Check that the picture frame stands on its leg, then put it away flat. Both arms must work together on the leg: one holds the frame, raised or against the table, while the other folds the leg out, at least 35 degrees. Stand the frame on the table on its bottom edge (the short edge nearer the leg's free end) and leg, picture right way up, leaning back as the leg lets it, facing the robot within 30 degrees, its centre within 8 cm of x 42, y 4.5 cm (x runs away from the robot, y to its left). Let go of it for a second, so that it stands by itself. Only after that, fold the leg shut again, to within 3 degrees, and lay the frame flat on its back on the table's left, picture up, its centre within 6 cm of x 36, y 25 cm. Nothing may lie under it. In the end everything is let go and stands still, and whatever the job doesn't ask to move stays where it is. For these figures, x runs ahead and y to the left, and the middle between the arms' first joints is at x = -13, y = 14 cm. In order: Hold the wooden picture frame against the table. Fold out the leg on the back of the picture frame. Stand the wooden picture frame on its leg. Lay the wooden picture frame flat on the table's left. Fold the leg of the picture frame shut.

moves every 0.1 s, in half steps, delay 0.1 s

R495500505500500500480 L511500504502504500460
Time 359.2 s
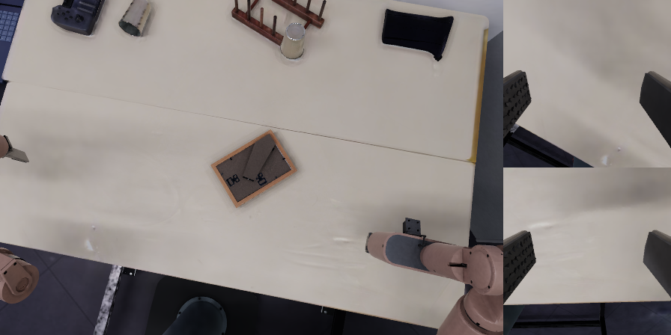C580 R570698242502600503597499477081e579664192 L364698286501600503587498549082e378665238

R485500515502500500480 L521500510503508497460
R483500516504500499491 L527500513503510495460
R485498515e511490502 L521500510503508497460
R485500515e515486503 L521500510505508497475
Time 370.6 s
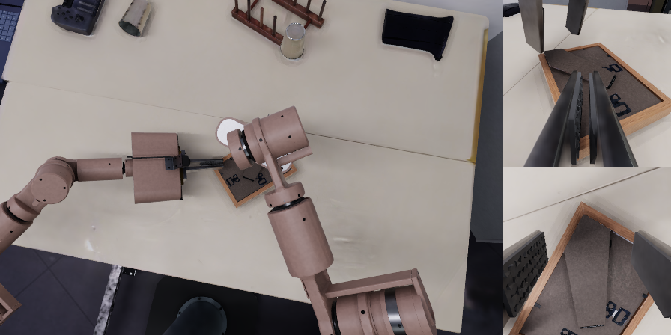C580 R507708302514595526587500451062e530636220 L481706289595531509510499401004e357681227

R498506498 L500506500
R500506498 L500506500
R500504500
R500504500 L500502500502500500500
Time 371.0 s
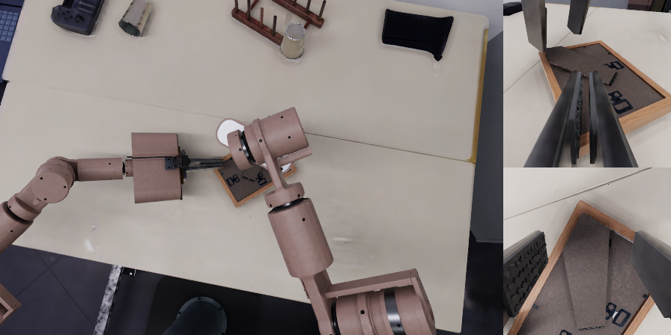C580 R507709302514595526587500451062e530636220 L481707289594531509510499401004e357681227

R498504500 L500504500
R498504500 L500506498e493496506
R498506498 L500506498e493496508
R498506500 L498506500
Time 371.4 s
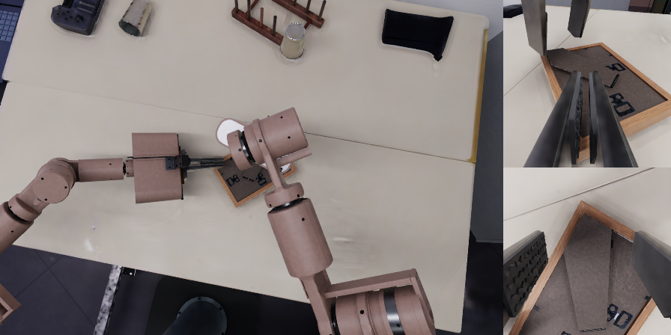C580 R507710302514595526587500451062e530636220 L481707289595531510511499401004e357681227

R500506500 L498506500
R500504500 L498506500
L498504500
R498504498 L500504500
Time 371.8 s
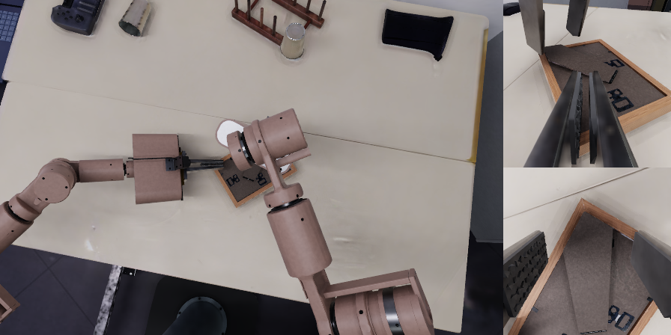C580 R506711302514595526587501451062e530636219 L481708289595531510510499401004e357681228

R498506498 L500506500
R498506500e503492503 L498506500
R498506500e503490503 L498506500
L500506500
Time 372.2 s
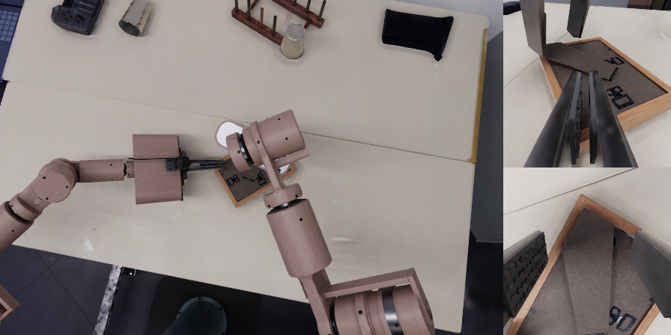C580 R506712301514595526587500451062e530636220 L481709289595531510510500401004e357681228

R500504500 L500506500
R500504500 L500506500
hold
R498504500500502500500 L498504500
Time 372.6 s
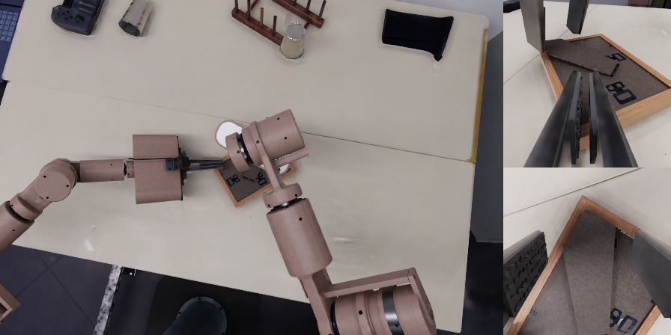C580 R506712302514595526587500451062e530636220 L481710289595531510510500401004e357681227

R498504500 L498504500
R498504498 L500506500
R498506498 L500506500
R498506500 L500506500
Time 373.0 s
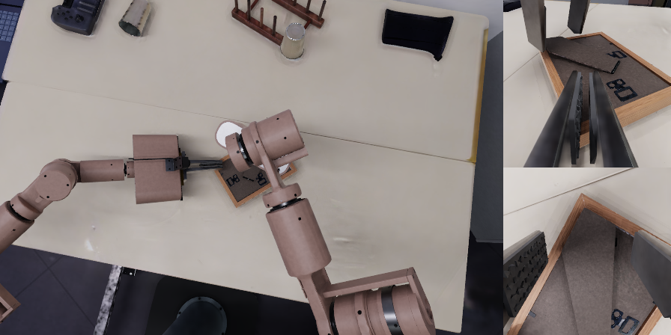C580 R506713301514595526587500450062e530636220 L480711289595531510510500401004e357681227

R500506500 L500504500
R500506500 L498504500
hold
R500502500 L500504500
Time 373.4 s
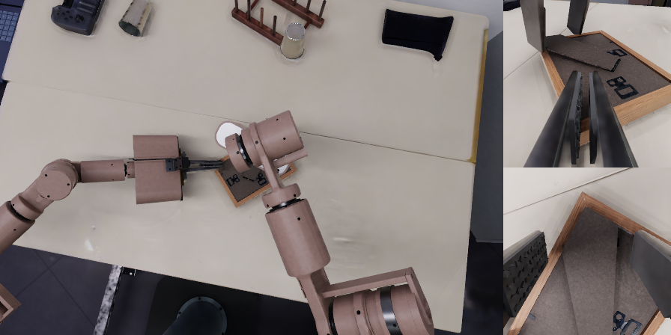C580 R506714302514595526587500450062e530636219 L480712289595531510510500401004e357681227

R500504498 L500506500
R498506500 L500506500
R500506500 L500506500e495496507
R500504500 L500506500e495496507
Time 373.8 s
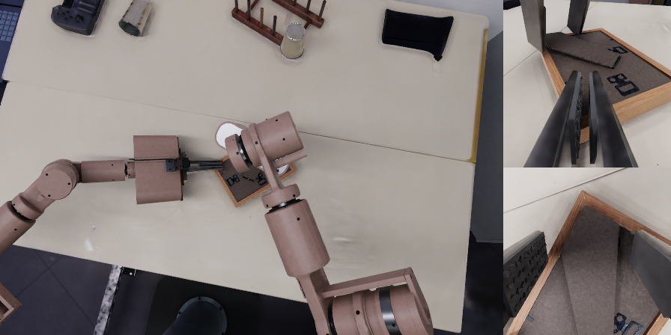C580 R506715301514595526587500450062e530636219 L481712289595530510511499401004e357681227

R500504500 L500506498
R500506500 L500506500
L500506500
L500506500
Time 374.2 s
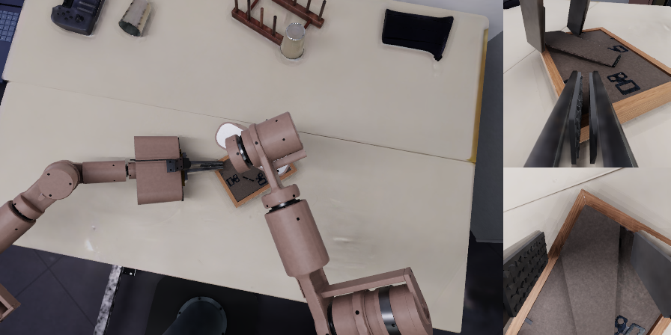C580 R506715301514595526587501450062e530637219 L481713289595530510511499401004e357681228

L500506500
L498506500
L498508500
L500500500
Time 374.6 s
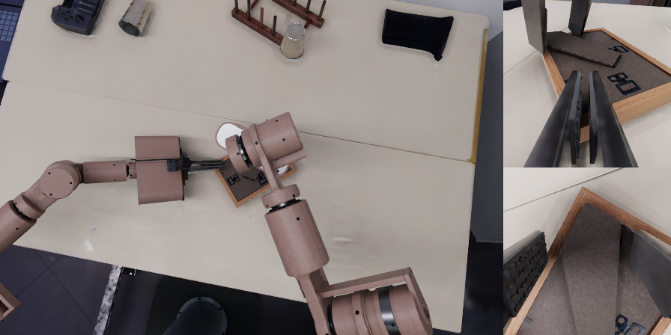C580 R506715301514595526587500450062e530637219 L481713289595530510511500401004e357681228

L500500500
hold
hold
hold
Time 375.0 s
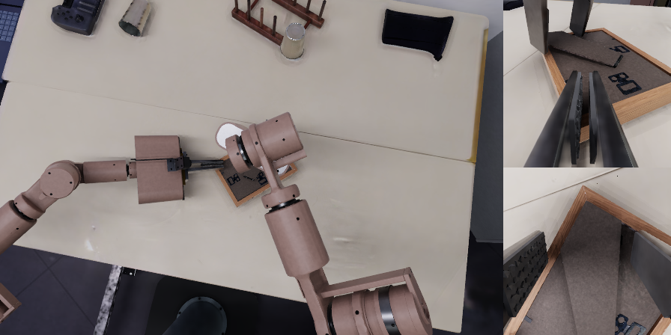C580 R506716302515595526587500450062e529637219 L481713290595530511511500401004e357681228

R500502500
R500504502
R500504502
R500504502
R500500500
R500500500
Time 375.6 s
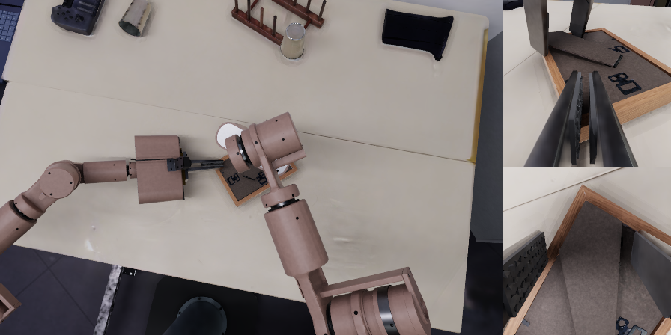C580 R506716302515595526587500451062e529636219 L481713290595530511511500401004e357681228

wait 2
R500500500500500500495 L500502500
R500500500500500500495
R500498500500500500494 L500504500
R500498500500500500494 L500504500
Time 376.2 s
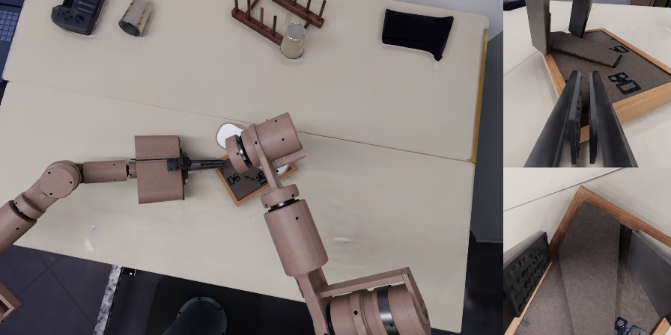C580 R506716302515595526587500451056e529636219 L481713290595529511511500401004e357681228

R500500500500500500494
R500500500500500500494
R500500500500500500494
R500500500500500500494
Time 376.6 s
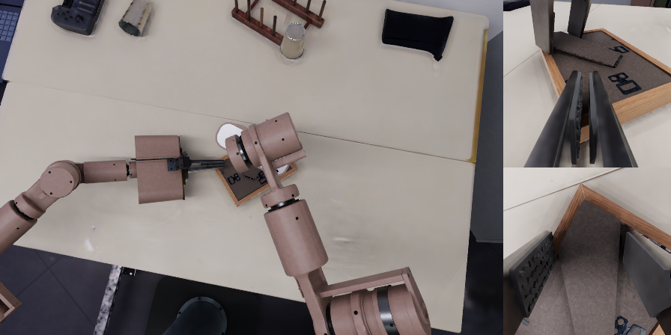C580 R506716302515595526587500451048e529636219 L481713290595529511511500401004e357681228

R500500500500500500494
R500500500500500500494
R500500500500500500494
R500500500500500500495
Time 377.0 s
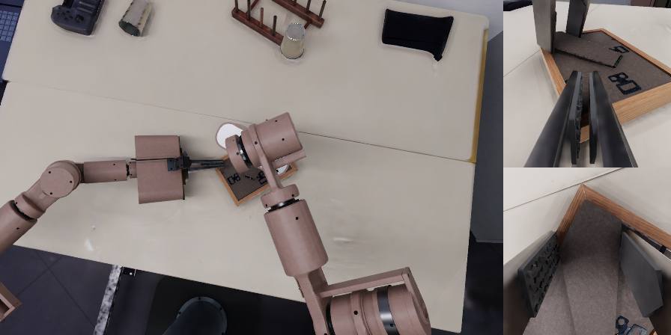C580 R506716302515595526587500451044e529636219 L481713290595529511511500401004e357681228

R500500500500500500495
R500500500500500500507
hold
hold
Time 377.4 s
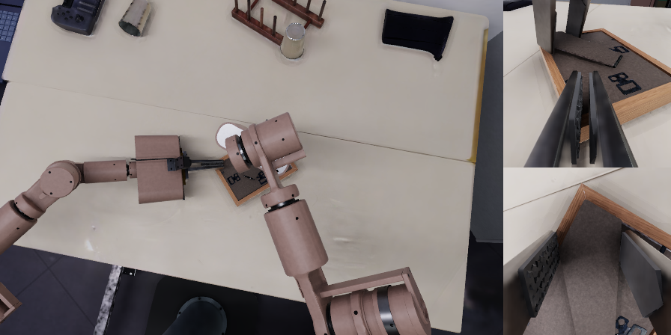C580 R506716302515595526587500451044e530637219 L481713290595529511511500401004e357681228

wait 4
R500494500505500497500
R500490500511500496500
R500484498521500492500
R499478496528498488500
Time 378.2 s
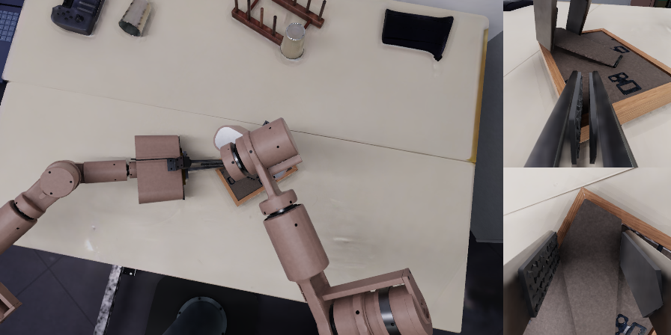C580 R506714302518592534587501450044e532642217 L481713290595529511511500401004e357681228

R499476494532498485500
R498476492532498485500
R498476490532498485500
R498476490532498485500
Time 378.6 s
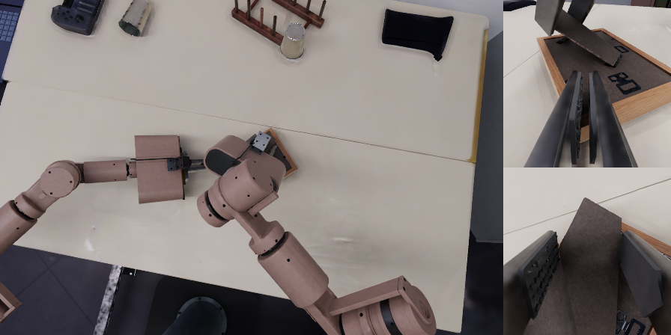C580 R505709300527580554587504451044e538650213 L481713290595529511511500401004e357681228

R496478489532500485500
R495478487532500485500
R495478485532498485500
R495480485532498485500
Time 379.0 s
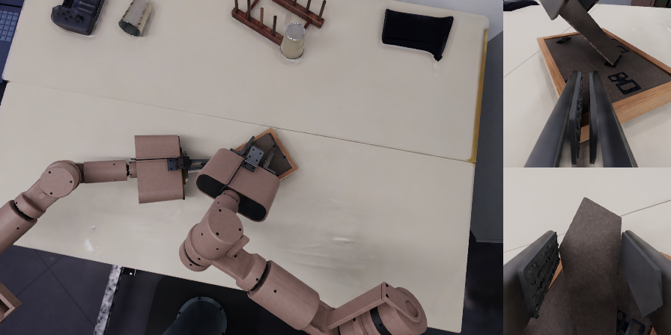C580 R504704298534562571587507452044e539657209 L481713290595529511511500401004e357681228

R495484487526498486500
R496486489520500490500
R496492493511500494514
R497498497503500497511
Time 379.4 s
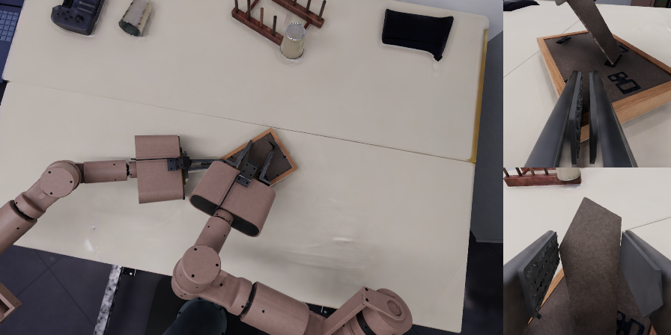C580 R504701296538548579588507453051e538660207 L481713290595529511511500401004e357681228

hold
hold
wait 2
R500502502
R503506503
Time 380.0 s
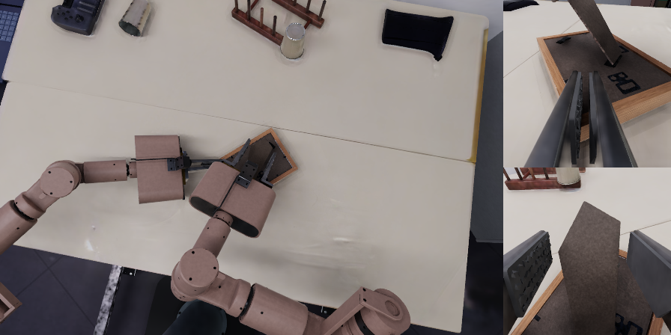C580 R504701296538548579588507453055e538660206 L481713290595529511511500401004e357681228

R502506502
R500506502
R500506502
R500506502
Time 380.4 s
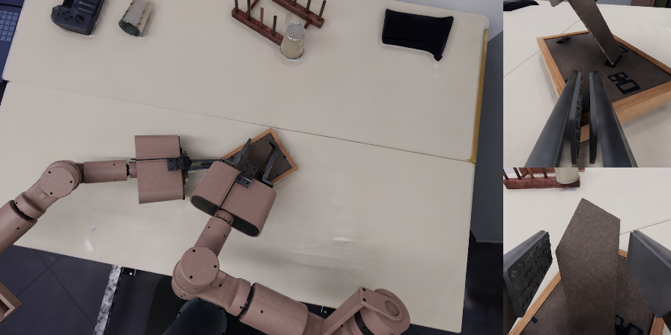C580 R504702296538548579588507453055e538661206 L481713290595529511511500401004e357681228

R500506502
R500504502
R500504502
R500506502
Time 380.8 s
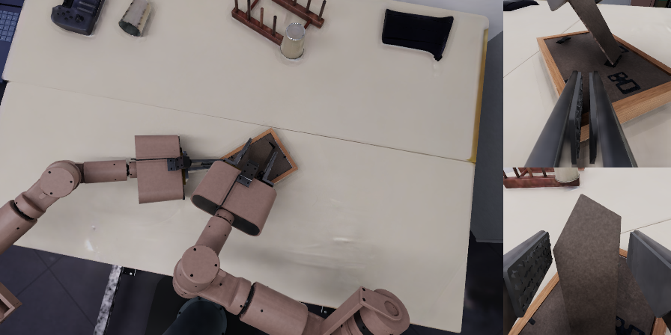C580 R505703297538548579588507453055e538661206 L481713290595529511511500401004e357681228

R500506502
R500506502
R500506502
R500504502
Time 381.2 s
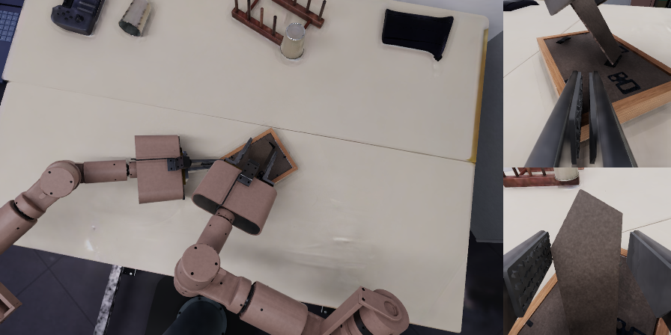C580 R505704297538548579588507453055e538661206 L481713290595529511511500401004e357681228

R498502500500498500495
R498502500500498500495
R500502500500500500494
R500500500500500500494
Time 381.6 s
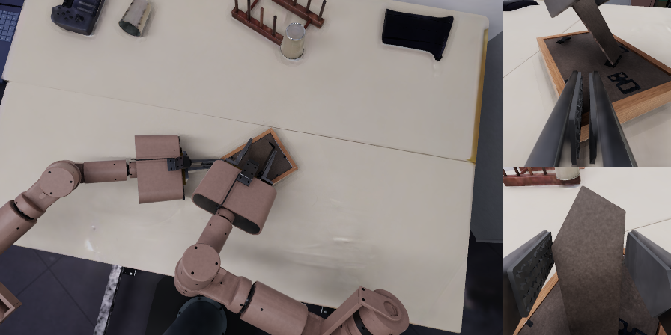C580 R504704297538547579588507453049e538661206 L481713290595529511511500401004e357681228

R500500500498500500494
R500500500500500500494
R500500500500500500494
R500502500500500500494
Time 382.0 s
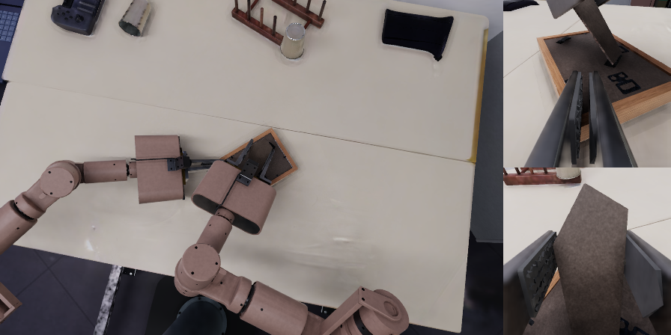C580 R504704297538548579588507454044e538661206 L481713290595529511511500401004e357681228

R500500500500500500495
R500500500500500500495
R500500500500500500507
hold
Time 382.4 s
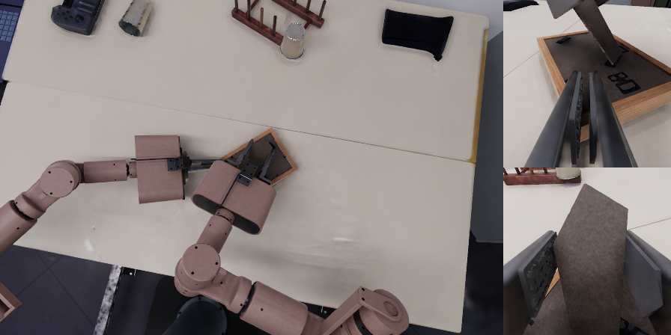C580 R504704297538548579588507454044e538661206 L481713290595529511511500401004e357681228

hold
hold
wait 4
R500500500500500500490 L491494498
L483486497500502502500
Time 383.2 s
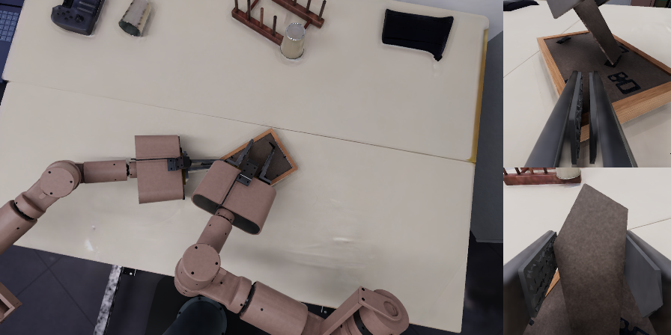C580 R504704297538548579588507454044e538661206 L480713290595530511511500401004e356681228

L483488497
R500496500 L481488498504502501500
R500492500 L479486498504504501500
R500492500 L475484497503504503500
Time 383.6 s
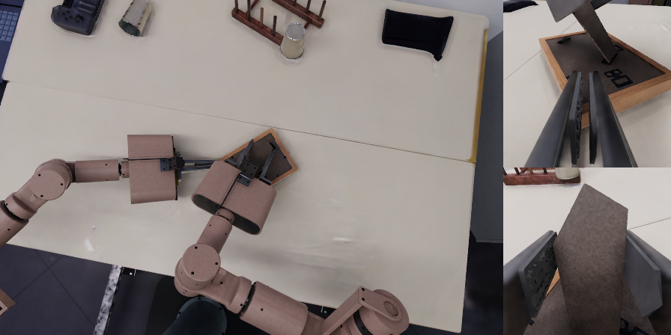C580 R504704297538548579588507454044e538661206 L476711289595531509509502400004e352681228

R500492500 L475482497503504503500
R500492500498500502490 L475484499505504503500
R500492502 L475484499504504501500
R500492502 L484488499
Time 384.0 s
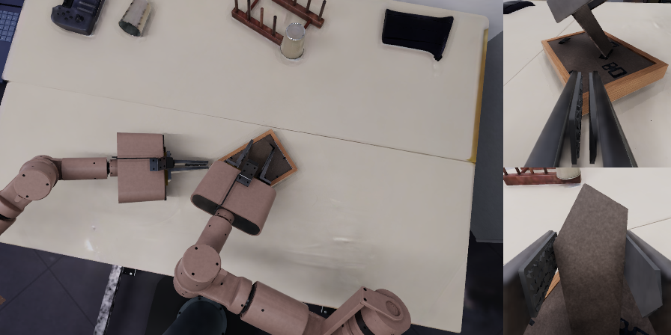C580 R504703297537549579588508454044e539660206 L471708288594533507506504400004e347680229

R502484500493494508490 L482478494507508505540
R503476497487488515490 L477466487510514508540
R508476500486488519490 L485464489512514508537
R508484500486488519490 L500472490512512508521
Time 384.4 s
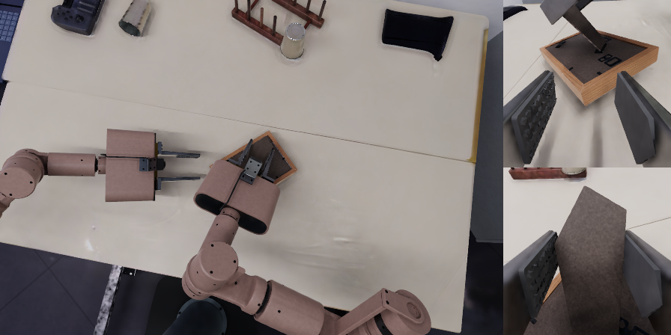C580 R504699296527558577590512459041e546658208 L468702286593536502498510400057e344678232

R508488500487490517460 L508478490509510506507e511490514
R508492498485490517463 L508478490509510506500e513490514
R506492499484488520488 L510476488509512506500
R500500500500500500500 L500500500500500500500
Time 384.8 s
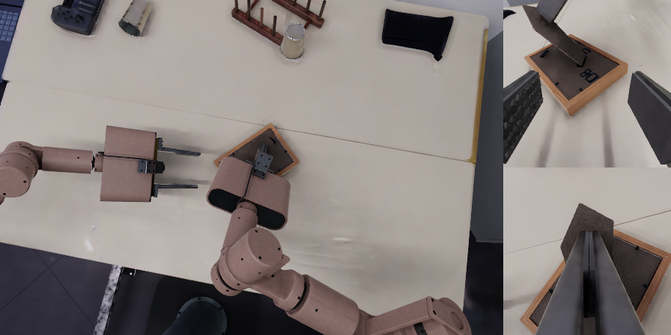C580 R504698296512569571592520465000e555655208 L469698284591541497490516402063e345676235

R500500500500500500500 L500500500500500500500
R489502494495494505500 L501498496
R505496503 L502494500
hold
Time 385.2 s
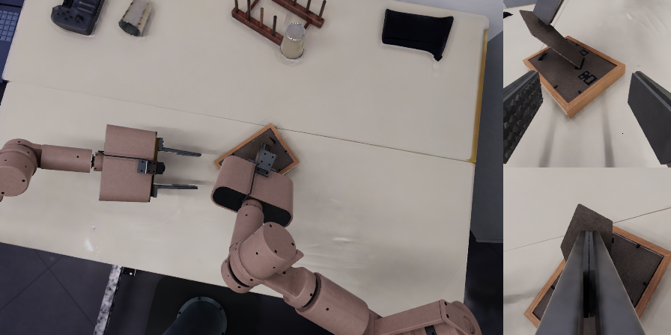C580 R505698296512569571592520465000e557655208 L469698283591541497489516402063e345675236

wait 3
R500502498500500498540
R498502498499502496540
R494502499496504493540
R493504497494504489525
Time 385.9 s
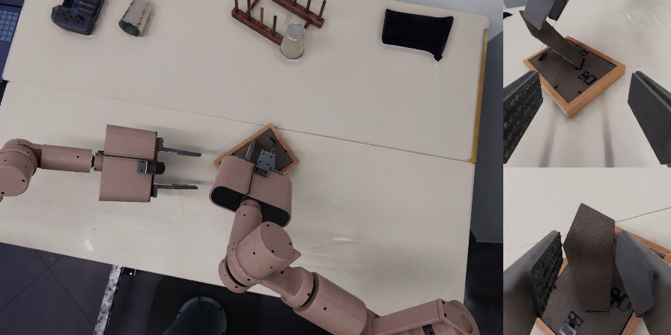C580 R504698296515570570591517464052e554654209 L469698283591541497489516402063e345675236

R491502498494504489511
R491504498496504489500
R492506502496502493500
R495508505497502495500
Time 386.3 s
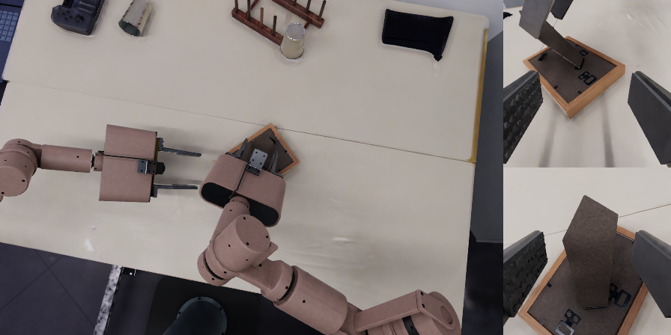C580 R503699295521571567592509461063e548653211 L469698283591541497489516402063e345675236

R500510508
R500508510
R502508510
R504508507
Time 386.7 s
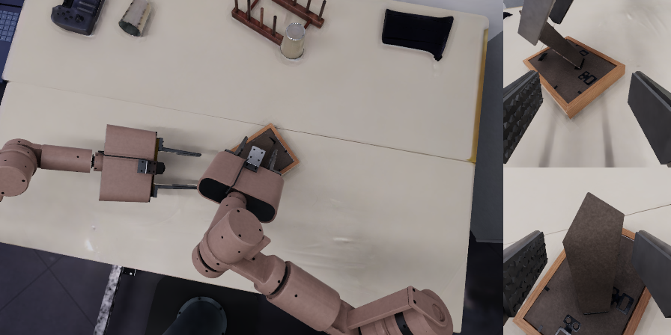C580 R503701297523571566591508460063e546652212 L469698283591541497489516402063e345675236

R503506503
R503506503
R501506504
R501506504
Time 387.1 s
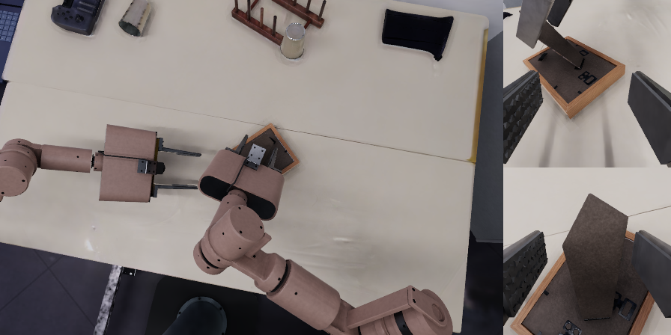C580 R503702298523571566591508460063e546653211 L469698283591541497489516402063e345675236

R501504504
R503504503
R503504503
R501504504
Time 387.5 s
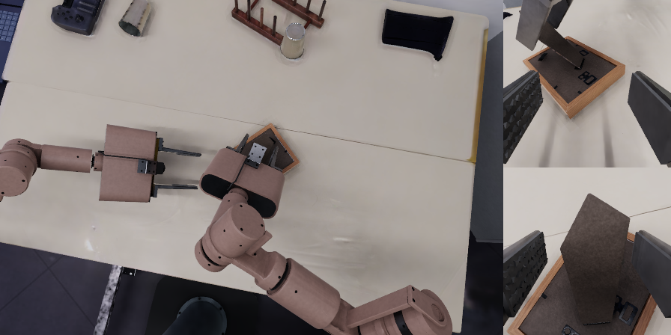C580 R504702299523571566591508460063e546653211 L469698283591541497489516402063e345675236

R501504504
R501504504
R501504504
R500504502
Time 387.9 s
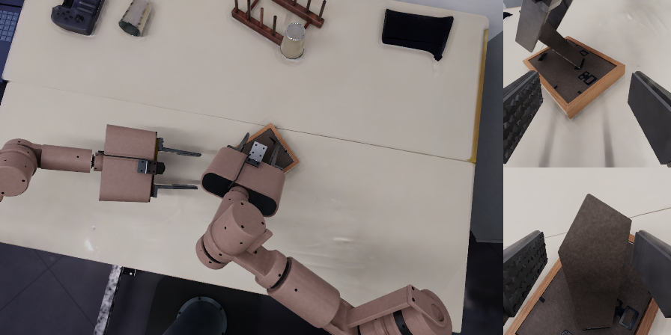C580 R504703300523571566591507460063e546653211 L469698283591541497489516402063e345675236

R502504502
R503504503
R501504504
R501504504
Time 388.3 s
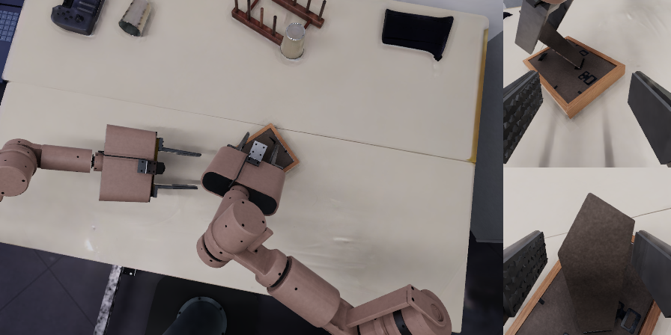C580 R504704300523571566591507460063e546653211 L469698283591541497489516402063e345675236

R502504502
hold
hold
hold
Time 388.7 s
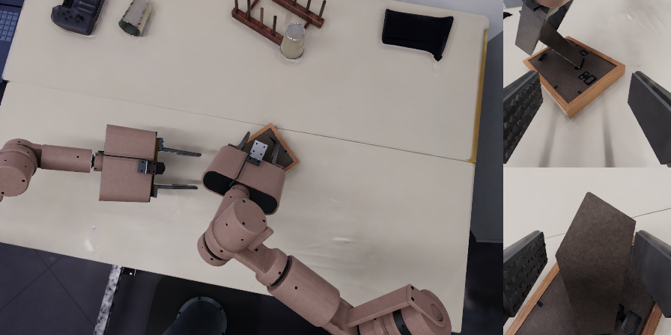C580 R504704301523571566591507460063e546653211 L469698283591541497489516402063e345675236

hold
R502502502500500500490
R504502501500500500490
R504502501
hold
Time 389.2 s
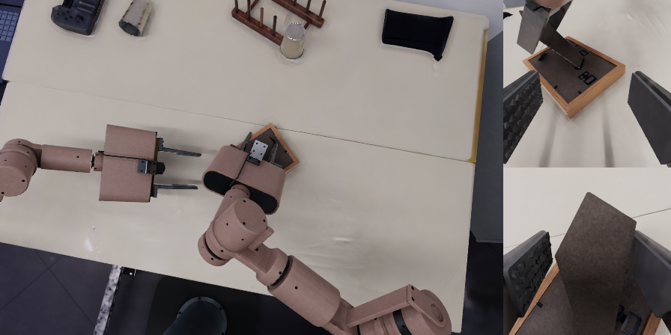C580 R505705301523571566591507460054e546653211 L469698283591541497489516402063e345675236

R502500500500500500460
R502500500500500500460
R500500500500500500460
R500500500500500500460
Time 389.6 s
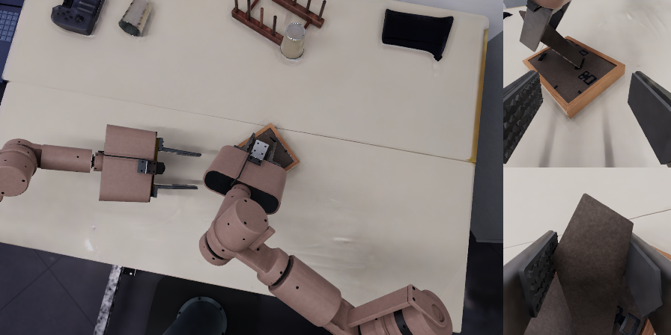C580 R505705301523571567591507460043e546653211 L469698283591541497489516402063e345675236

R500500500500500500460
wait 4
R502492500498498502490 L502496498502504502500
R502482498 L503490495507506503500
R503476495494494509490 L507480492511510506500
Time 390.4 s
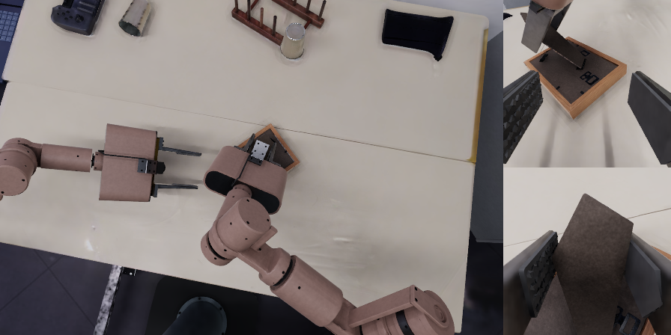C580 R505704300522572566592508461043e549653211 L469697283591542496488518402063e345673238

R501474494492490518490 L510476488516516507500
R509478492489490523490 L510472490518516506500
R508484490487488523490 L508474490516516507500
R509488492490492519490 L507480492513512505500
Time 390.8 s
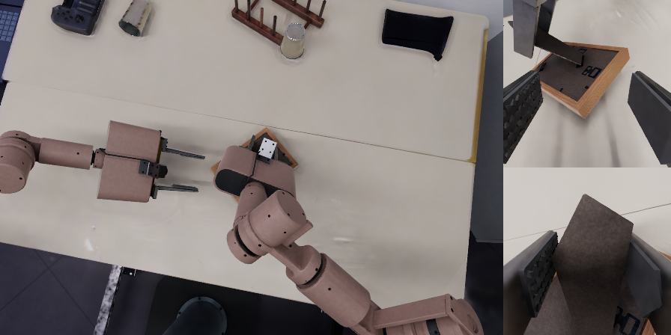C580 R505700298505580560593518468043e557651211 L471693281588547491476528407063e347669242

R507490492490492519490 L509478492513512505500
R504488491489488523490 L510476488516514507500
R507488492492492518490 L509478492513512505500
R505490493490492519490 L507478494513512503500
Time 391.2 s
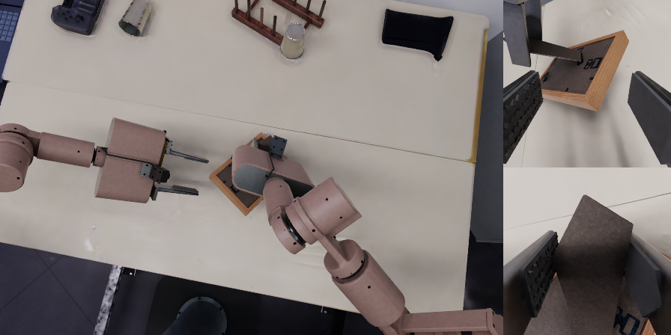C580 R507698296491583554592528472043e565650209 L473688279585552488466536413063e349664247

R500490490489488523490 L508476490513514505500
R505490493490492519490 L509478492511512506500
R505494493489494517490 L507480492511512506500
R500494492490492519490 L507482492513512505500
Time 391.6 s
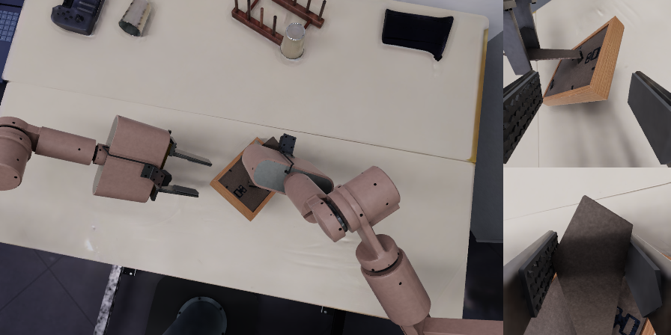C580 R505696294475585546590539478043e571649207 L474684277581556486457541420063e352660250

R501494494492492518490 L507480492511512504500e519484510
R501496496493496514490 L505486495509508502500
R501496494492496512490 L507486494507506503500
R498496492492494512490 L505488495509508504500
